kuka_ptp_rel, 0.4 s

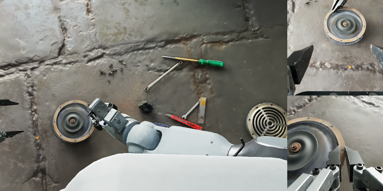R joints -39 82 -60 64 40 -4 17, 335 220 45, 44 64 -63, 82 -57 0, 9. L joints -11 -12 112 -76 -46 -39 31, 267 395 172, 21 -66 -72, -95 -30 0, 83. Camera 97 30 1192, 24 1 -97, 4 -100 0

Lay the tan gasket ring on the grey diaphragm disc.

R: PTP_REL {A1 0.02, A2 -0.02, A3 -0.02, A4 0.05, A5 0.02, A6 -0.01, A7 0.01}
R: GRIP(0.0)
L: GRIP(83.2)
